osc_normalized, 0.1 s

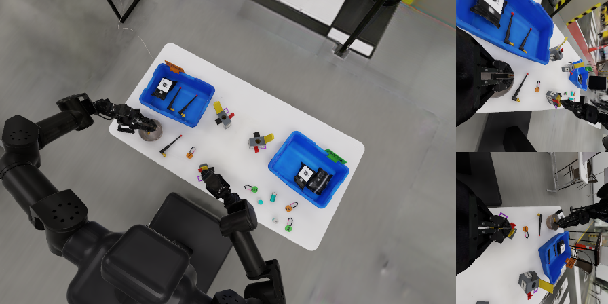R 312 60 92, 18 70 -70, 97 -23 1, 0. L 367 387 84, 20 -67 -71, -96 -28 0, 12. Camera 292 -82 1152, 15 9 -98, 52 -85 0

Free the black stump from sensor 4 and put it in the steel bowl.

[0.000, 0.000, 0.000, 0.000, 0.000, 0.000, 1.00, 0.007, 0.011, -0.023, -0.003, -0.013, -0.013, 1.00]
